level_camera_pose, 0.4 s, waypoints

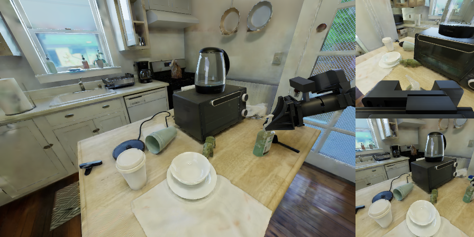R 325 271 413, -89 37 28, 31 2 95, 24. Camera 398, -3 46 89, 100 7 0
R581568353411537528531502595024

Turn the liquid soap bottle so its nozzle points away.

R581565353415537537540502592000
